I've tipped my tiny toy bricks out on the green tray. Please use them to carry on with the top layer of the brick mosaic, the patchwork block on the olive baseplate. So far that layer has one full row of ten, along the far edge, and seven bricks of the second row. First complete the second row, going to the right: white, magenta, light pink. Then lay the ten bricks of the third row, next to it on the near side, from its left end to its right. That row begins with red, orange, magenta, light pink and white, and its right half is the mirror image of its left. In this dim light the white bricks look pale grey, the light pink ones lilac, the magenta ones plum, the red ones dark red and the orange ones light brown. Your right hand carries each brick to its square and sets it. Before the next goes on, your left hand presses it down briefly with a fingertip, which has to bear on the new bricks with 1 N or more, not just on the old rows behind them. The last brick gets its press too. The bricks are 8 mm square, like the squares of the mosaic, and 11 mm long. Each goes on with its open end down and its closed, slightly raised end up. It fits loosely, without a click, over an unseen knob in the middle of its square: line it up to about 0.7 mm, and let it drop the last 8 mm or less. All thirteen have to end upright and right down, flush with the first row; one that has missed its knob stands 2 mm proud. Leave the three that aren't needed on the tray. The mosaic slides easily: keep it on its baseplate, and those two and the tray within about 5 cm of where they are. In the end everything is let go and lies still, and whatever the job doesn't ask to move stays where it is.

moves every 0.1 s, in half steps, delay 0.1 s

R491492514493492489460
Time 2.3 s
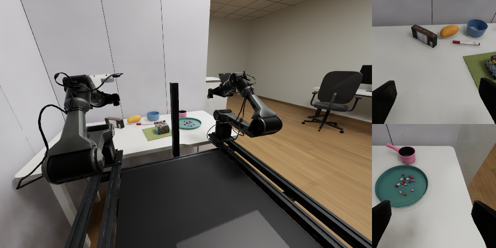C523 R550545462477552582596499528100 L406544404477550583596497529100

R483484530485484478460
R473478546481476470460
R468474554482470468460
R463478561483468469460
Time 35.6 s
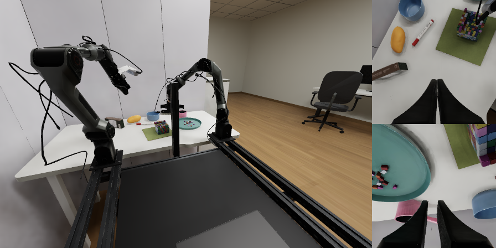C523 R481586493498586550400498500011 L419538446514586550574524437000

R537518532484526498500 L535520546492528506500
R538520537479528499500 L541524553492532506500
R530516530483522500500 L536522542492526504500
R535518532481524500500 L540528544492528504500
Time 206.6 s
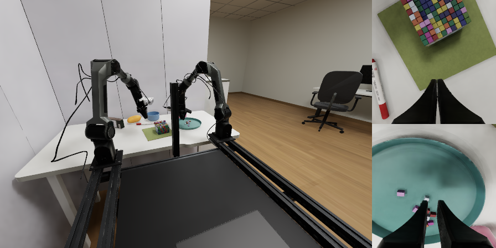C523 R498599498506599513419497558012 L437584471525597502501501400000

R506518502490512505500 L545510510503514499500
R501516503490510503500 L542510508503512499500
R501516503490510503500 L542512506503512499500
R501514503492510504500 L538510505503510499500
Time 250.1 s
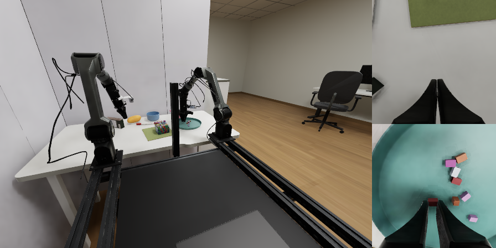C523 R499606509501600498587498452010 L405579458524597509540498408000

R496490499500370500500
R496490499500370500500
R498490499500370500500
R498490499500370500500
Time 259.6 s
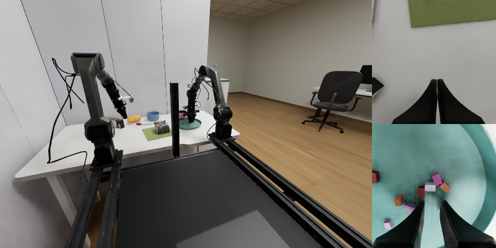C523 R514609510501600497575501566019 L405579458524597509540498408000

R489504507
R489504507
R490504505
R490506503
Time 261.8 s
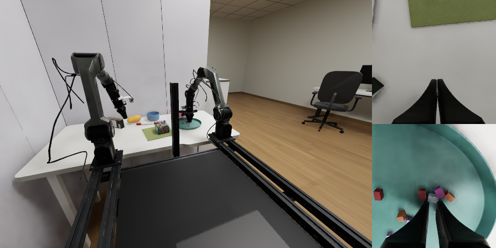C523 R510610513501600497575501567008 L405579458524597509540498408000

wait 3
R500480500
R500460500
R517464500500490500500
R532472501502482501500
R540484501504476501500
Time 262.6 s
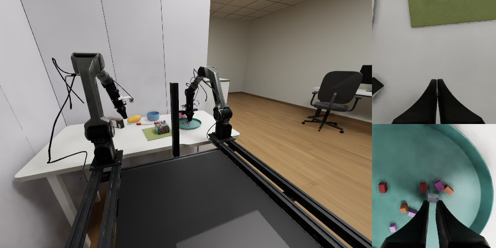C523 R511606513502600496573501568008 L405579458524597509540498408000

R540494499502480501500
R527496501502446501500
R514494503502412501500
R507494505503386503500
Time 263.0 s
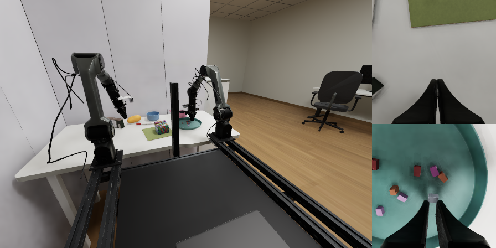C523 R516606512503600495558502582008 L405579458524597509540498408000

R505494504503378503500
R505494504503376503500
R505494504503376503500
R505494504503376503500
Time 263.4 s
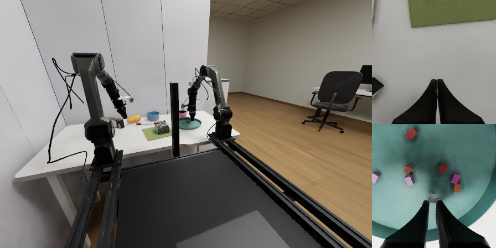C523 R517606511503600496494505600008 L405579458524597509540498408000

R504494506503376503500
R504500506504416501500
R504506506504456501500
R502512505504486501500
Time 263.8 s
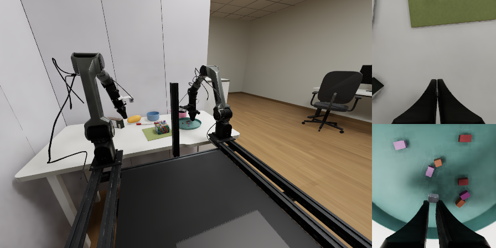C523 R517606511503600496439505579008 L405579458524597509540498408000

R502518505
R504522501
R506518500
R506514500
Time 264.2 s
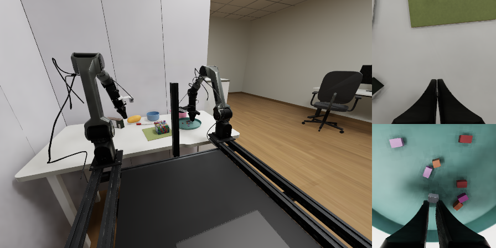C523 R517607512502600498437503577008 L405579458524597509540498408000

R506514500
R506512500
R506508500
R506506500
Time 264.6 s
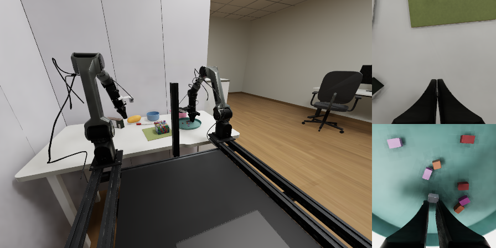C523 R517609512502600498437503577008 L405579458524597509540498408000

R506506500
R506504500
R504502499
hold
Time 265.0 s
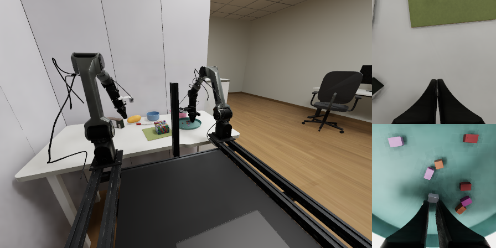C523 R517609512502600498436503577008 L405579458524597509540498408000

hold
hold
hold
R499500502500500500510
R500500500500500500510
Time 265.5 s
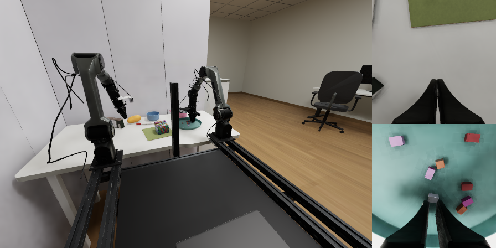C523 R517609511502600498436503577010 L405579458524597509540498408000

R499500502500500500506
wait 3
R500480500
R500460500
R480460503502514501500
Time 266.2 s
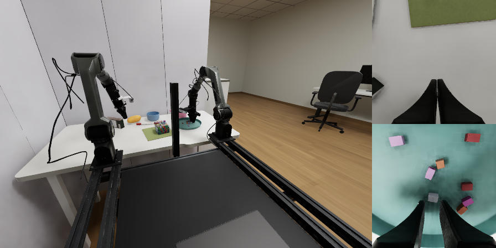C523 R517610511502600498436503577018 L405579458524597509540498408000

R459464502502528501500
R464478500501526503500
R461486497499526502500
R462494493500526500500
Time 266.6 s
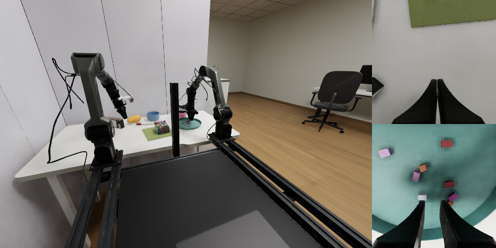C523 R514605513502600499444501583018 L405579458524597509540498408000

R460496494498528499500
R471498492498520499500
R477500494498516499500
R480500495498514499500
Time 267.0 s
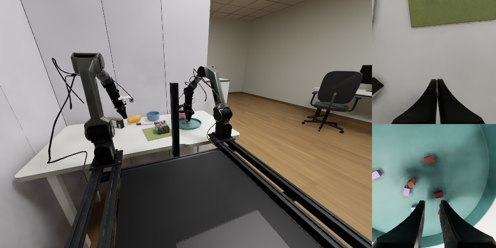C523 R508605513501600500455501589018 L405579458524597509540498408000

R479502495496514499500
R477500494496514499500
R477500492496514499500
R477500492498516499500
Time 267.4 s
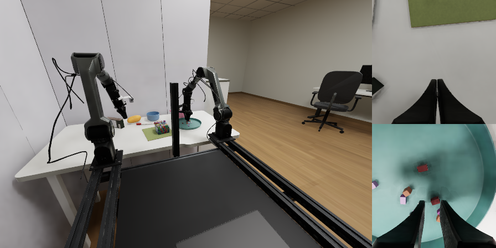C523 R506606513501600499461501592018 L405579458524597509540498408000

R483500494498512499500
R489498494498554499500
R493498495498598499500
R493496495498630499500
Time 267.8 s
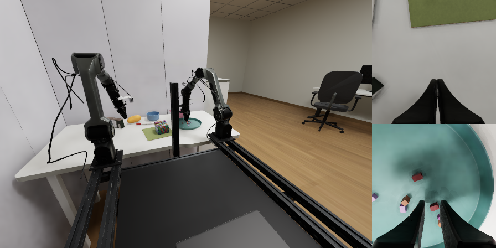C523 R503606513502600499479502598018 L405579458524597509540498408000

R496496494498642499500
R496496494498644499500
R495496496498644499500
R496496494498644499500
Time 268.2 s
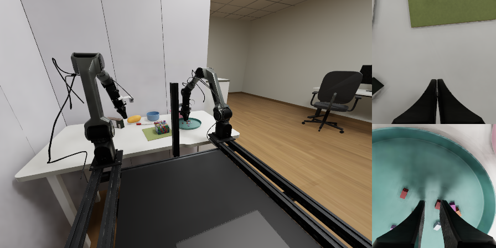C523 R503606513501600498554501584018 L405579458524597509540498408000

R496496494498644499500
R495496496498644499500
R493496495498644499500
R493496495500644500500
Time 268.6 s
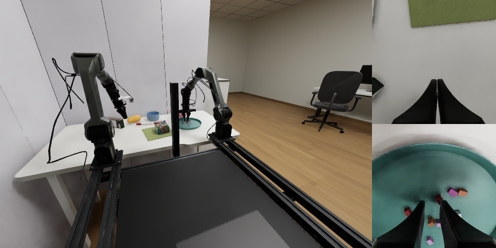C523 R503606514501600498598500519018 L405579458524597509540498408000

R494496494500646500500
R496496494498646499500
R495496496500644500500
R495496496500598500500
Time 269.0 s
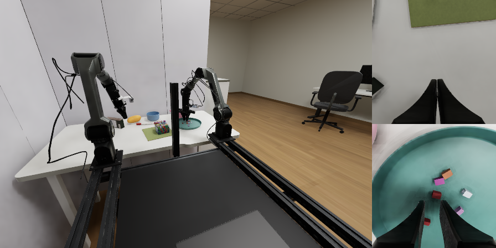C523 R503606514500600498581499441018 L405579458524597509540498408000

R495496496500550500500
R495496496500514500500
R495496496
R495496496
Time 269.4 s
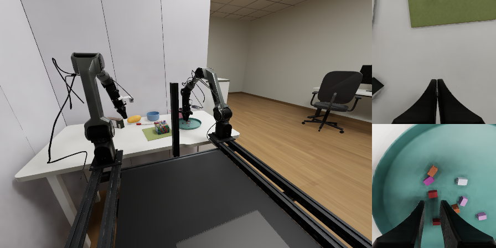C523 R504606514500600499558499419018 L405579458524597509540498408000

R495496496
R496496499
R498498499
hold
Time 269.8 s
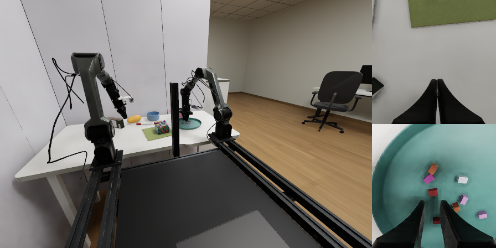C523 R503606514500600499558499419018 L405579458524597509540498408000

hold
R500498500500454500494
R500498500500408500494
R500498500500370500500
R500498500500358500500
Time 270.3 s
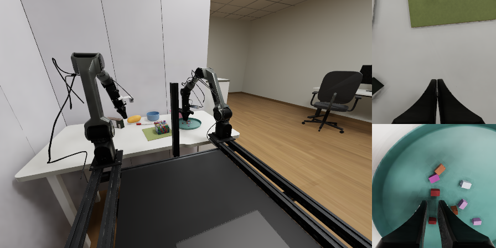C523 R503606514500600498578499438013 L405579458524597509540498408000

R508496496510390501500
R513496492521426505500
R518496491528454510500
R515494499533462514500
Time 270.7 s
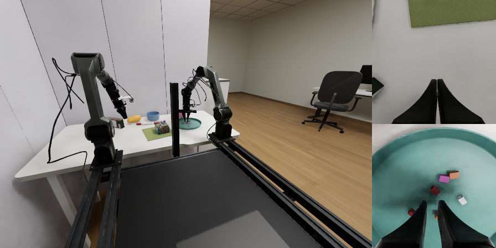C523 R504606511499600502600501491013 L405579458524597509540498408000

R515494501535464515500
R516494502537464515500
R516494502537466515500
R518492502538466513500
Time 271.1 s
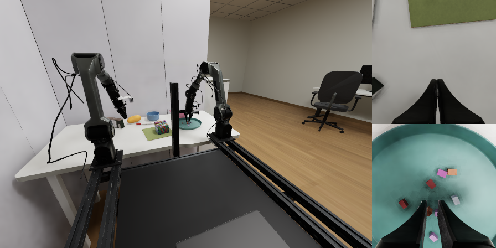C523 R507605509491598515599508509013 L405579458524597509540498408000

R520492503540468512500
R521492501540468512500
R520492498540468512500
R520492498541468510500
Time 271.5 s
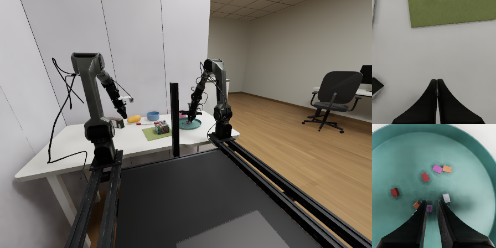C523 R510605507481593531595511528013 L405579458524597509540498408000

R520492498542470508500
R521490501540476508500
R518490504533482508500
R515490505527486507500
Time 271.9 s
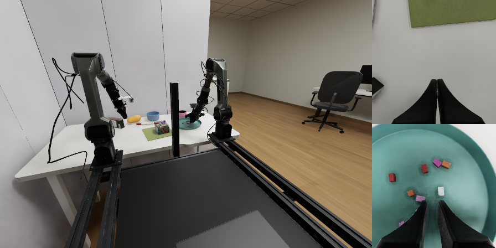C523 R514606505469584544588508547013 L405579458524597509540498408000

R512492502526486505500
R513496498524488504500
R515500495522488504500
R514500496518490502500
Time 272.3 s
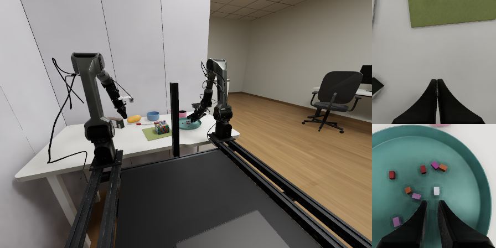C523 R516605504463577552584504554013 L405579458524597509540498408000

R509500499512494502500
R504498501508496501500
hold
R504500499
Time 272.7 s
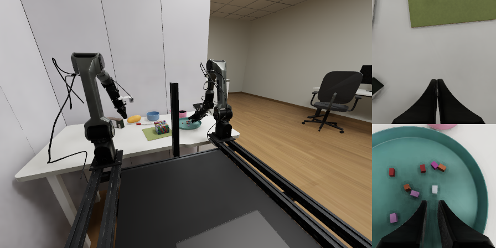C523 R517604504460574555582502557013 L405579458524597509540498408000

R504502499
hold
hold
hold
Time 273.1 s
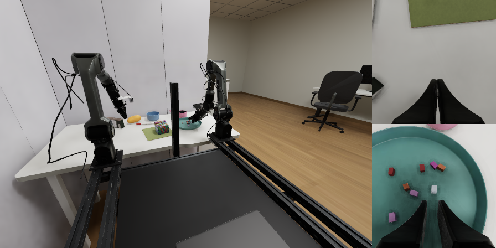C523 R517605504460573556582501557013 L405579458524597509540498408000

hold
R493504513500502500500
R488506521500504500500
R484504528
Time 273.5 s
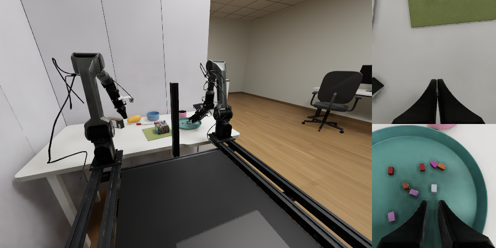C523 R517605504460573556582501557013 L405579458524597509540498408000

R484502528500506500500
R489502519
R494508511
R496512505
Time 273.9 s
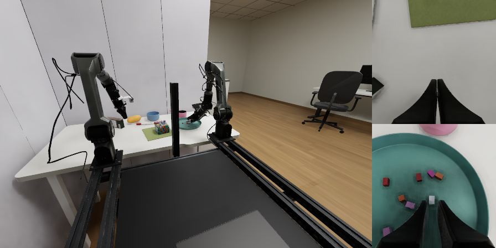C523 R516605508461572557583501555013 L405579458524597509540498408000

R496512505
R495508507
R493504508
R493502508
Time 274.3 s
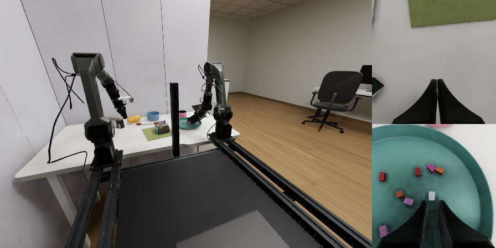C523 R516608507462574555583501555013 L405579458524597509540498408000

R492502510
R492500510
R493500508
R495502509
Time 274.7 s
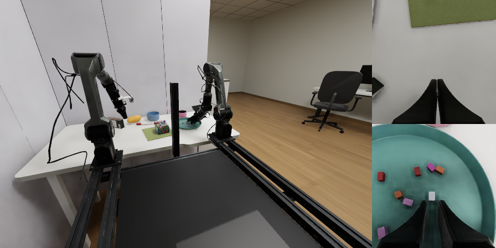C523 R516609508462574556584501555013 L405579458524597509540498408000

R495502507
R496502505
R496502505
R497502503
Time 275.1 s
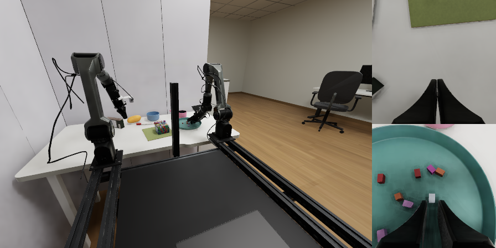C523 R516609508462573557583501555013 L405579458524597509540498408000

R497502503
hold
hold
hold
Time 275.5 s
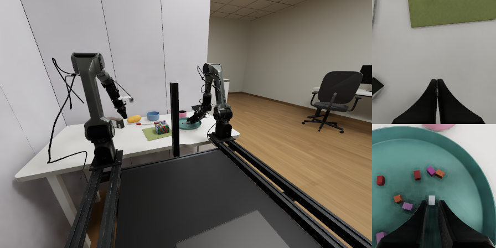C523 R515609509462573557584501555013 L405579458524597509540498408000

hold
hold
R501504498
R501504498
hold
hold
R503504499
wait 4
R501502498500500500494
R501502498500500500494
hold
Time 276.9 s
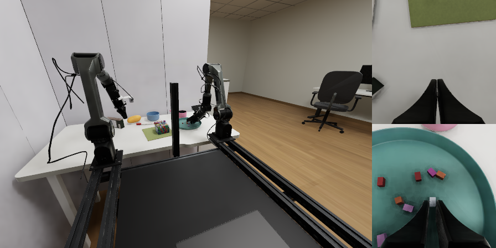C523 R515609509461572557584501555008 L405579458524597509540498408000

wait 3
R501502498498500499507
hold
R501478498
R503452499
R484416486494496504500
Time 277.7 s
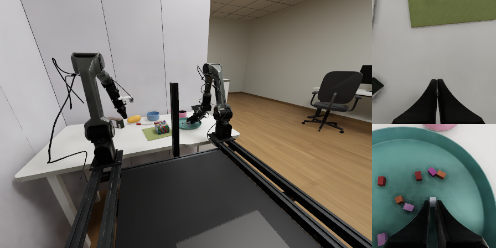C523 R515609508462574556583501555006 L405579458524597509540498408000

R462388476490492509500
R444398465492486506500
R438420459494482500500
R435436456498478495500
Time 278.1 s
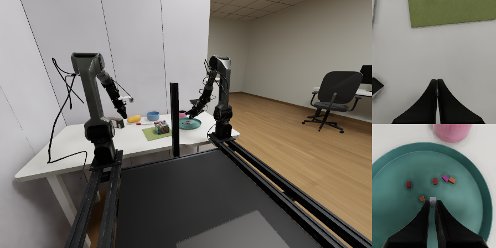C523 R510596503459578548580506559006 L405579458524597509540498408000

R454452473501486498500
R451458472504484495500
R442460467506480494500
R430456458507478492500
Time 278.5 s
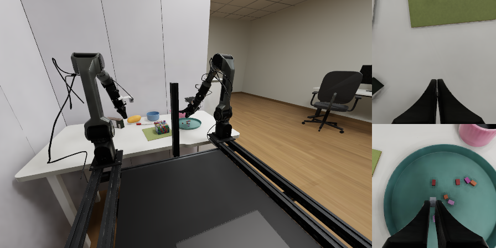C523 R503592496459582541574503568006 L405579458524597509540498408000

R448460473508486496500
R446464472510486497500
R438468465513484494500
R426466457514482490500
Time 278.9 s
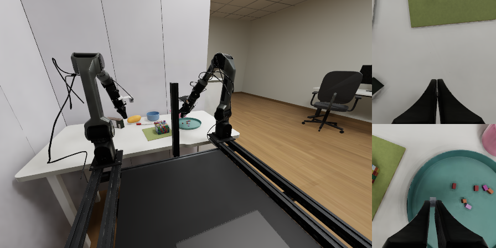C523 R494589490461584538565497576006 L405579458524597509540498408000

R444470474512488496500
R446478472513488494500
R440484466516488491500
R428482458521486488500
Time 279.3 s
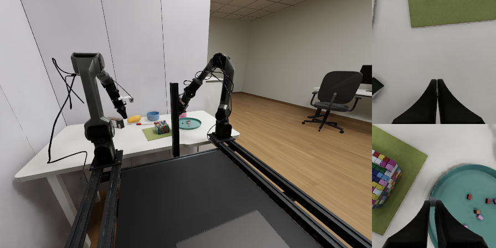C523 R484587483462584539557488581006 L405579458524597509540498408000

R421484459527488490500
R426484463530492494500
R434486470529494495500
R457484485521498501500
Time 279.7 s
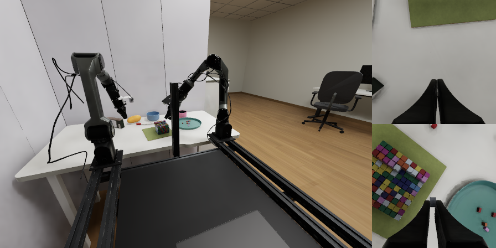C523 R474588476466582546548474583006 L405579458524597509540498408000

R463486491520500503500
R464488494522502504500
R462488493522502504500
R464486494520500505500
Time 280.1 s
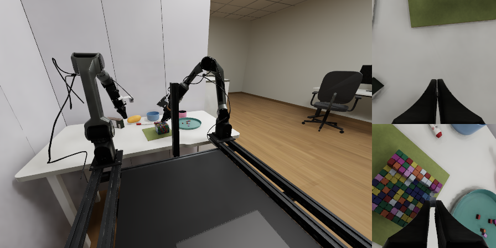C523 R468589473469577556545460580006 L405579458524597509540498408000

R470484496517500506500
R479482499527468478500
R485480501539436450500
R489480502548410426500
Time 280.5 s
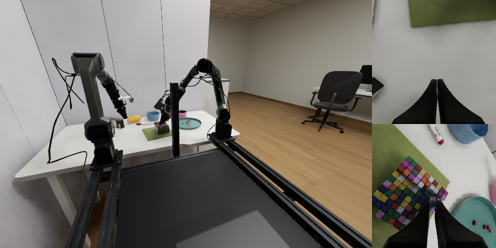C523 R465590472469573561535448578006 L405579458524597509540498408000

R489480500550402418500
R489482500552400414500
R489482500552400414500
R491482501552400414500
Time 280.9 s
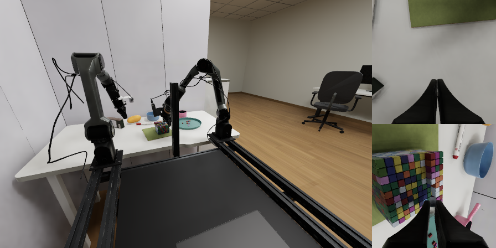C523 R465590472469572563463431561006 L405579458524597509540498408000

R489482500552400414500
R489482500552400414500
R489480500552400414500
R489480500550398414500
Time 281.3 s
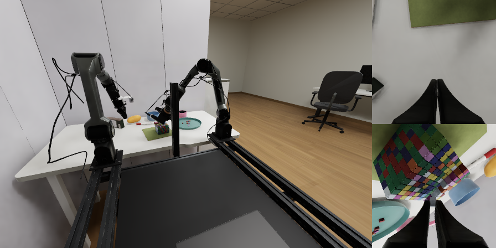C523 R466590472469571563415450515006 L405579458524597509540498408000

R489482500550398414500
R487486502535432444500
R482490504518466474500
R479494505505490498500
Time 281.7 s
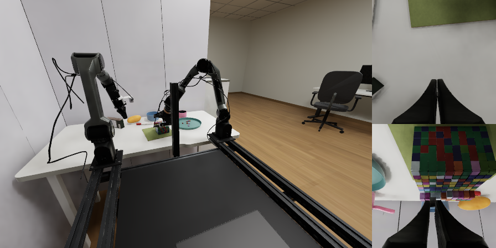C523 R466590473469570564410499457006 L405579458524597509540498408000

R478494507
R483492507501498504500
R484488503500498506500
R487486502500498506500
